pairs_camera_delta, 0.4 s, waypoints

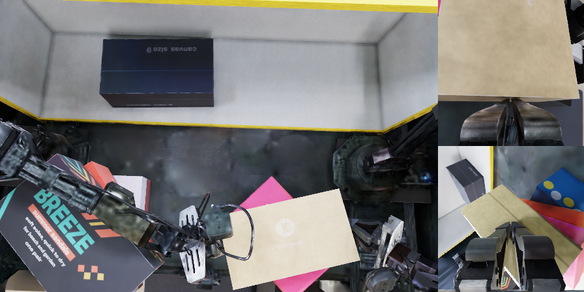R 300 182 755, -69 -35 64, 14 80 59, 0. L 5 235 732, 63 37 68, 18 79 -59, 0. Camera 989, 0 -20 -98

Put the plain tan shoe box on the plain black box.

R: position x=-8 y=-3 z=-23 rotation rx=-0.9 ry=-1.0 rz=+0.6 | L: position x=+11 y=-29 z=-18 rotation rx=+0.8 ry=+0.3 rz=-1.7
